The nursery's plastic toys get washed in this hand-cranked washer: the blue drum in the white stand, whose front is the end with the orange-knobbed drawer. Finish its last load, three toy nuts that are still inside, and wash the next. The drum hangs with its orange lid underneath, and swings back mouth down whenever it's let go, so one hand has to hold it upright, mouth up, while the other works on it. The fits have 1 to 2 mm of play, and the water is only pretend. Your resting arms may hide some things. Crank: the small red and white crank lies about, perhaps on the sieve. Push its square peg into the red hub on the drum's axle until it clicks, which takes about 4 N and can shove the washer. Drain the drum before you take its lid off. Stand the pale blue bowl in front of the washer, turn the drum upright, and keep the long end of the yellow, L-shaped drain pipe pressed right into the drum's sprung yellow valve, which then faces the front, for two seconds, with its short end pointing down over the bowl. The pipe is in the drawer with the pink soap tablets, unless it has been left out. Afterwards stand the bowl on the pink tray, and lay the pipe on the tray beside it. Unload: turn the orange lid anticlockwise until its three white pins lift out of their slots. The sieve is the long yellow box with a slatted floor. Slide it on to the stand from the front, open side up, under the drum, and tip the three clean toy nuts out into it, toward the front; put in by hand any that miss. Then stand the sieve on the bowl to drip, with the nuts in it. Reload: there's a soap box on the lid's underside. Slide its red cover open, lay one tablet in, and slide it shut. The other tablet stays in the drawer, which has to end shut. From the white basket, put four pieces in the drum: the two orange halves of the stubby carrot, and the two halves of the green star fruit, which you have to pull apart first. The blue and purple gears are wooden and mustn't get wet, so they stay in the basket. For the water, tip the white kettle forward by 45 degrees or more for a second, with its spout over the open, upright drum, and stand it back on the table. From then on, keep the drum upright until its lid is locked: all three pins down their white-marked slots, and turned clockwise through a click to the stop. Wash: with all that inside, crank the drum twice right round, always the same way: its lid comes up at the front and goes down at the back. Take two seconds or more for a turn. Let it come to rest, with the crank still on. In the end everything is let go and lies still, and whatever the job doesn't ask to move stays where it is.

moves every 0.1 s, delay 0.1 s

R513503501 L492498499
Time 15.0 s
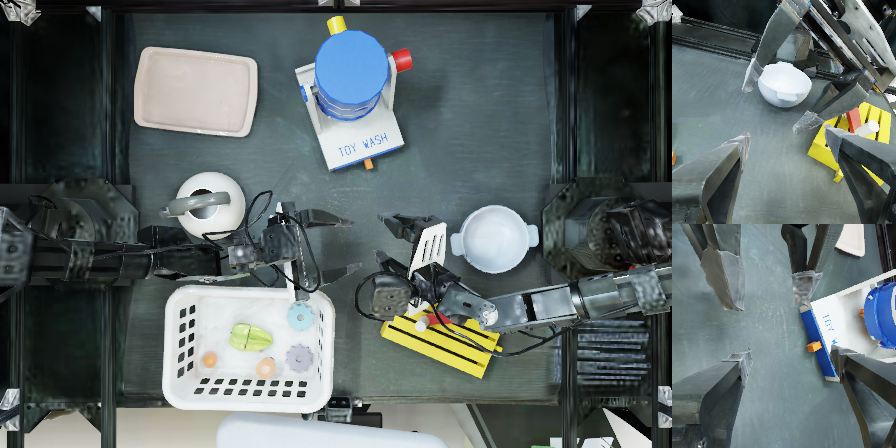C589 R520685247440566544507449586060 L512682243597520511516478404059

R526506502 L483497499
R549505497494496495500 L481492499503502502500
R565503491489492490500 L482487499506504504500
R575502483483489485485 L505489503513507510500
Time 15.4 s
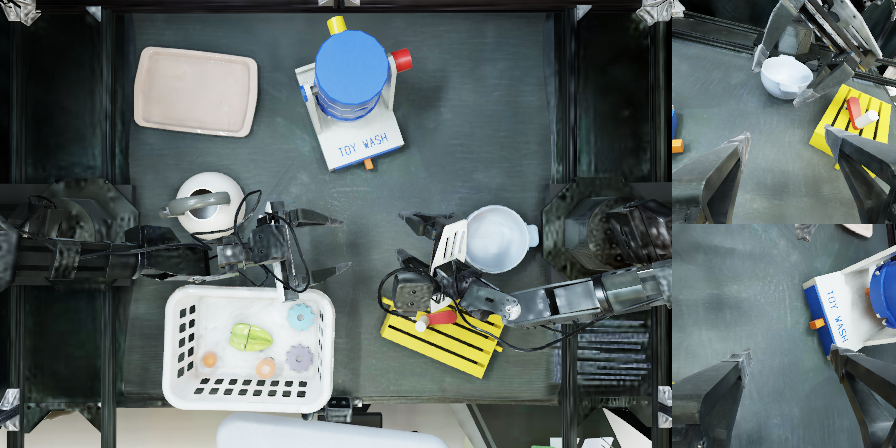C589 R535687247443573539499452588060 L506682243597523510515481403059

R579503478480489482485 L527493509518510515500
R580503474478489481481 L540492521523513520492
R581504473477489480488 L542492530526515522492
R574504476479490482491 L535493535527517524490
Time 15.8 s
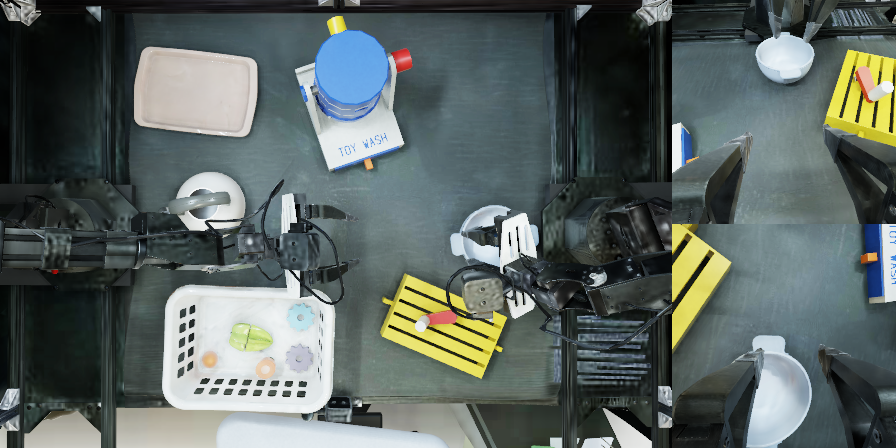C589 R563687240458590511474476593036 L516683247589545504499510400053

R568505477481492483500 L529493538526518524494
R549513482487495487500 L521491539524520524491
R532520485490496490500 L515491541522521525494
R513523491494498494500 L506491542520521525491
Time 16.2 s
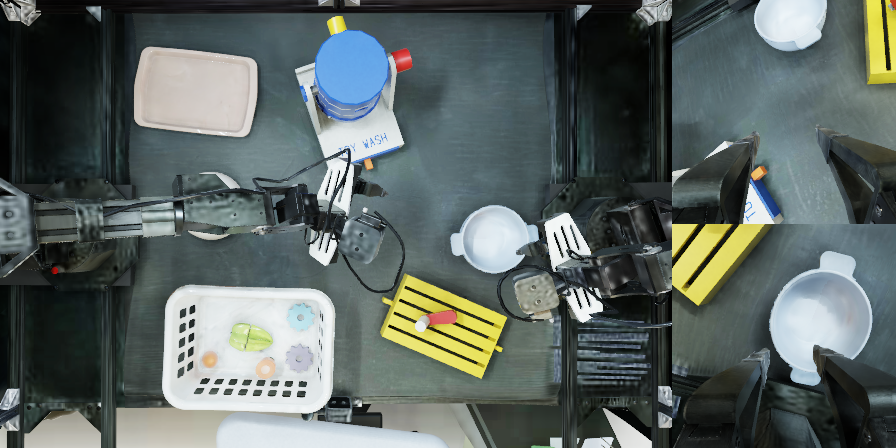C589 R582691234473596493463497593033 L523684260570572501466534412042

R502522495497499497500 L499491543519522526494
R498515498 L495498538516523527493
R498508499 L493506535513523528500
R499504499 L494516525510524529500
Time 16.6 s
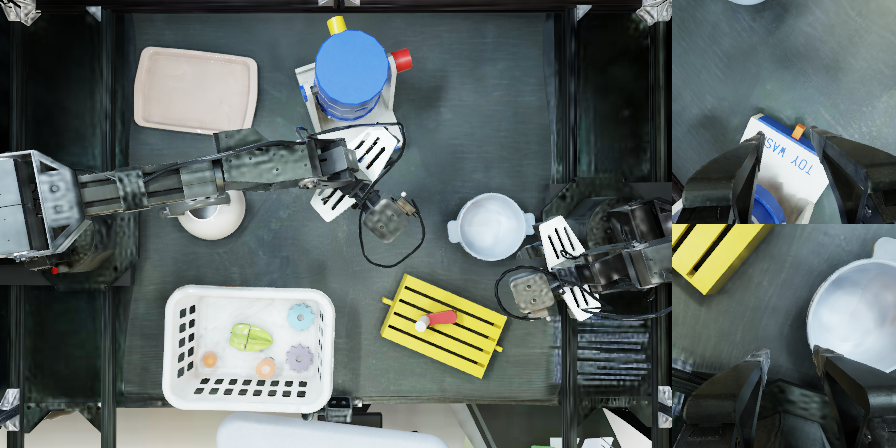C589 R583695233475596490462500592033 L521687273540592500430531436034

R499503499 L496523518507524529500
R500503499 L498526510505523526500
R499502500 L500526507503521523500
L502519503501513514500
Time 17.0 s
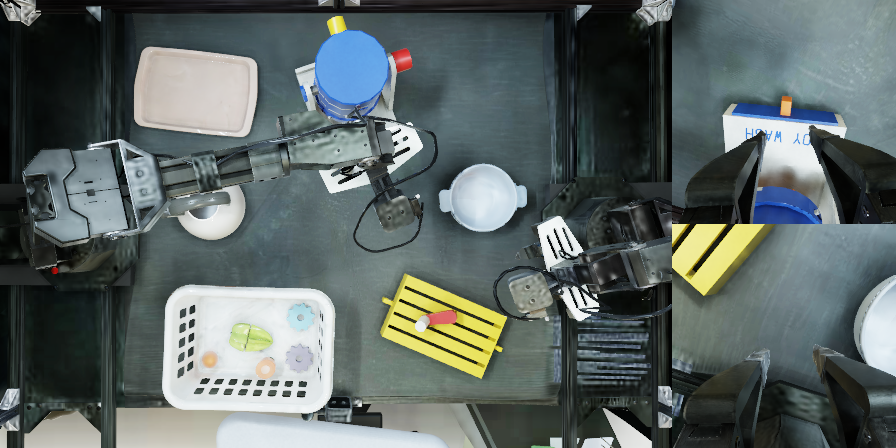C589 R583696233476596490462500592033 L518700278504600500408504462034

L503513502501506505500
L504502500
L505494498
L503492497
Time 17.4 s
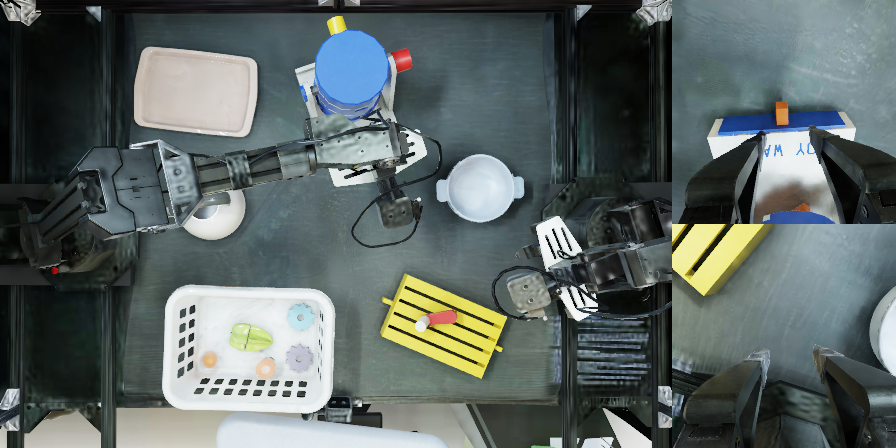C589 R583696233476597490462500592033 L519705279499600500406499466034

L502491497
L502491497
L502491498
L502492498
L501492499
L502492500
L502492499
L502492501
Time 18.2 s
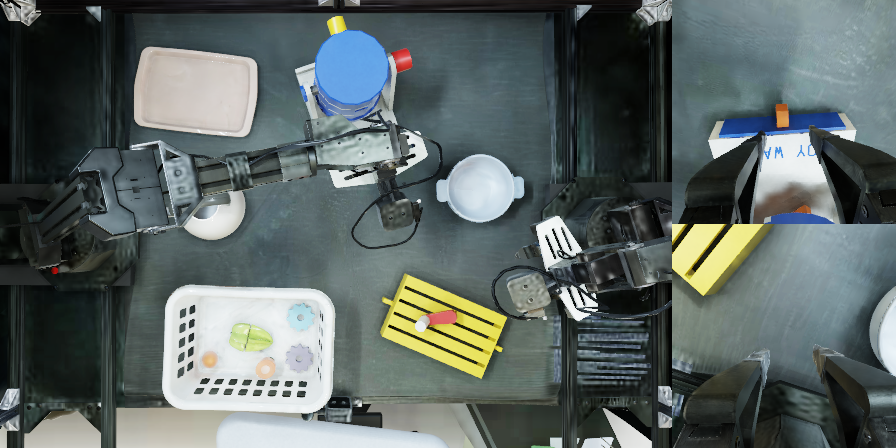C589 R583696233476597490462500593033 L519705278499600500406499467034

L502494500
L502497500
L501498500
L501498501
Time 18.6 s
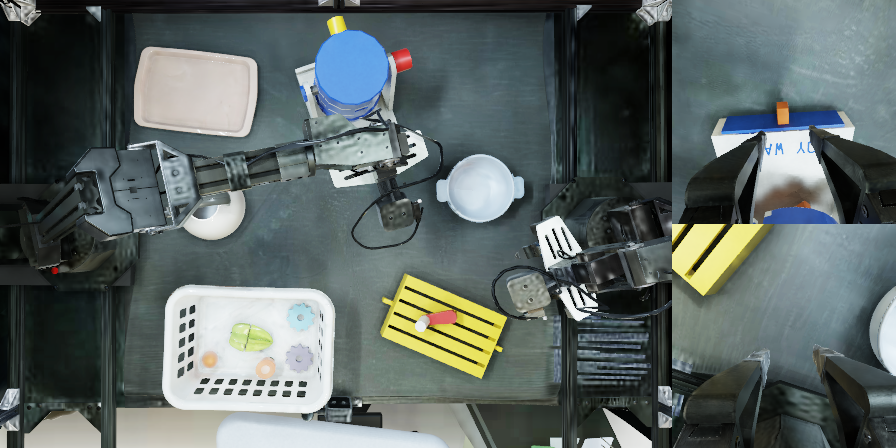C589 R583696233476597490462500593033 L519704278499600500406499467034

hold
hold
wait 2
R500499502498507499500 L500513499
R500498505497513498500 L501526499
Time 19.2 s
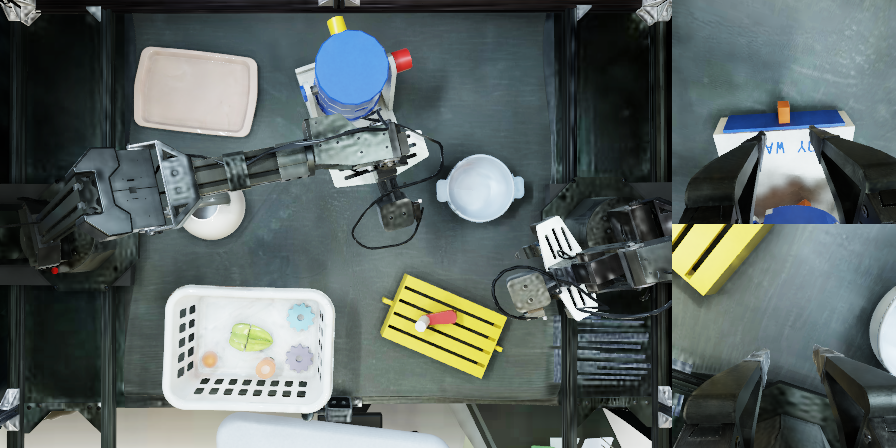C589 R583696233476597490463501593033 L520703278501600500406501467034

R499498510494526497500 L500535499
R498496513492534497500 L497542499
R498495514491539496500 L495538499499500504500
R498494514490540496500 L494531498499500504500
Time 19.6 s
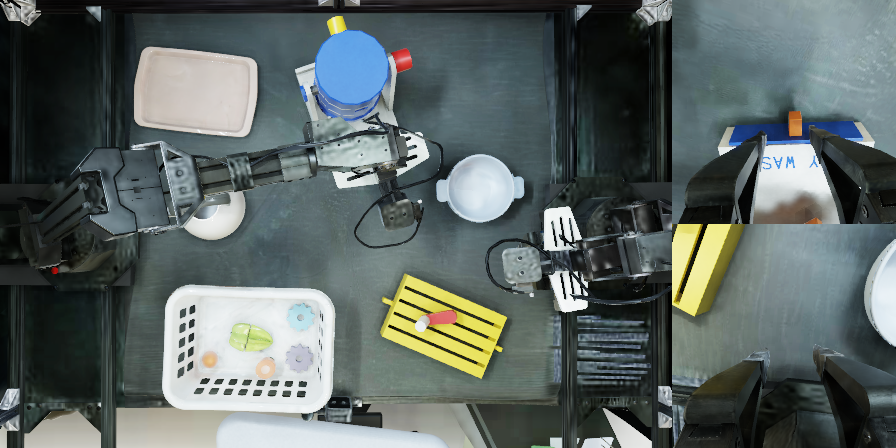C589 R582696237477597490500510600033 L521710278504600501406504467034

R498494512490540496500 L493523498499500504500
R498495513490540496500 L493519498499500504500
R498495512490540496500 L493516498499500504467
R499496512490541495500 L493514498499500504467
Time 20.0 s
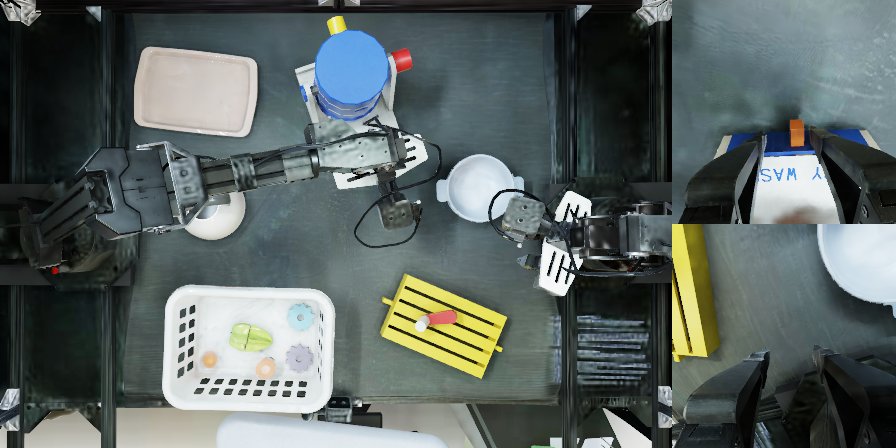C589 R582694242477597490549521585033 L521712278503600500406503467020

R499496511491540495500 L493515500499500504480
R499497512491540495500 L494516500499500503500
R498496512491539495500 L497516491500499503500
R499497512490540495500 L500516481500499503500
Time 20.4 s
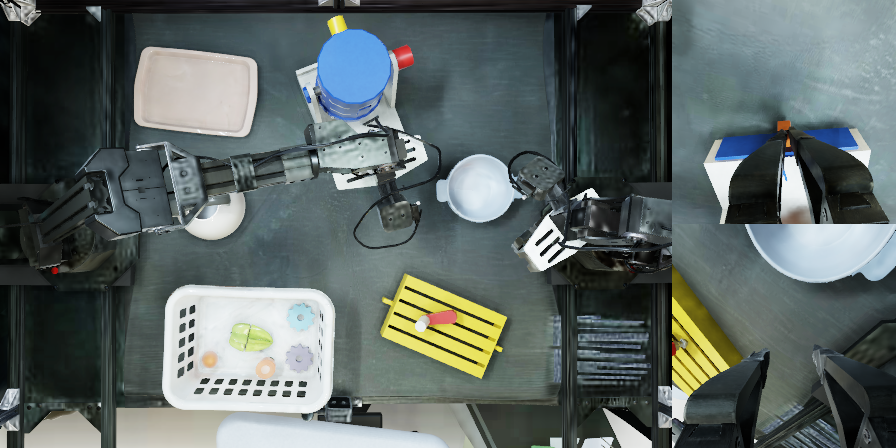C589 R581693246478597489585525547033 L521712278503600500405503467000

R500496511490540495500 L504516467499500504500
R499496511490540495500 L508514458499501504500
R499496512491540495500 L510512455499500503500
R499497512491539495500 L511512455
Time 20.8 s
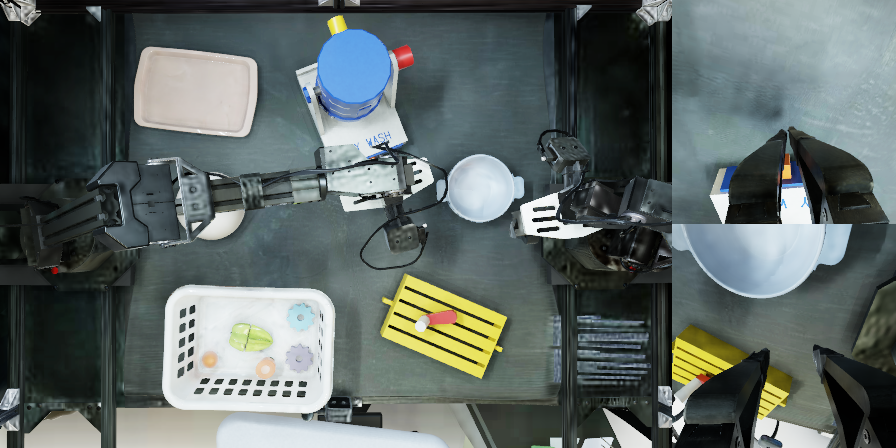C589 R580692250478597488598521496033 L525713265502600500405502468000

R499497512491539495500 L511511457
R499496513490540495500 L510511458
R499498513490540495500 L508511466
R499500514490540495500 L505511474
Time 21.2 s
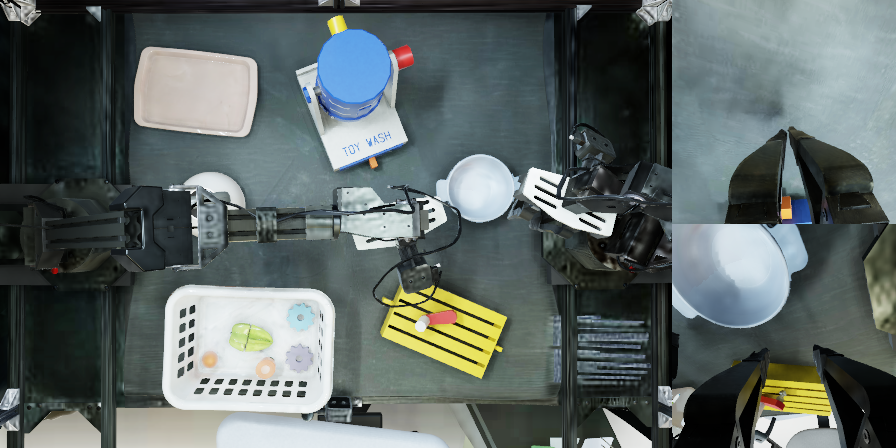C589 R580691255478597487584512447033 L530713250502600500405502468000

R498505509491536495500 L502511487
R497509506492533496500 L499512497
R496513501495521497500 L497512501500499503527
R499518497497510498500 L497510502500498502527
